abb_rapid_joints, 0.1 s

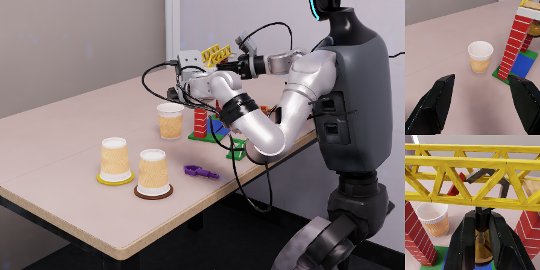R joints -34 -3 5 -38 15 69 -5, 359 -42 163, 91 36 -19, 36 -93 -1, 13. L joints -8 56 39 -30 -47 61 -42, 286 196 170, 75 -56 -34, -60 -80 0, 58. Camera -489 1169 564, 55 -75 -37, -80 -60 1
T_ROB_R: MoveAbsJ [-33.8,-3.0,5.4,-38.4,14.9,69.2,-5.3], vmax, fine, tool0;
T_ROB_R: g_MoveTo 12.6;
T_ROB_L: MoveAbsJ [-8.4,56.1,39.2,-30.3,-47.1,60.8,-41.8], vmax, fine, tool0;
T_ROB_L: g_MoveTo 58.2;

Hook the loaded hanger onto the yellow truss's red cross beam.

T_ROB_R: MoveAbsJ [-33.6,-1.0,7.2,-39.2,14.7,70.6,-7.5], vmax, fine, tool0;
T_ROB_R: g_MoveTo 0.0;
T_ROB_L: g_MoveTo 58.8;
